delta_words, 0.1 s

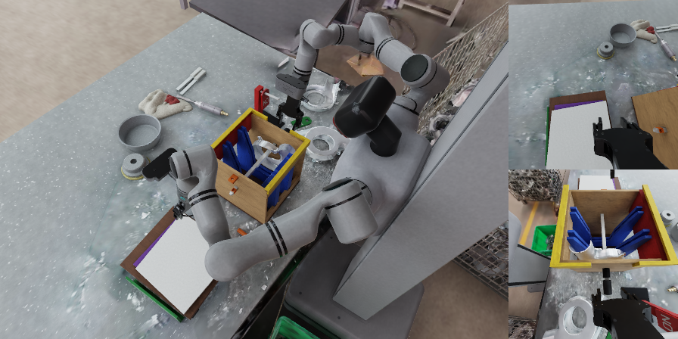R 117 905 800, -16 97 -21, -80 0 60, 54. L -191 885 457, -19 97 17, 67 0 75, 51. Camera 1090, 0 83 56, 100 0 0

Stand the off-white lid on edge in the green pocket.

R right 2 down 1 near 1 tipaway 0 open 1 L right 0 open 1
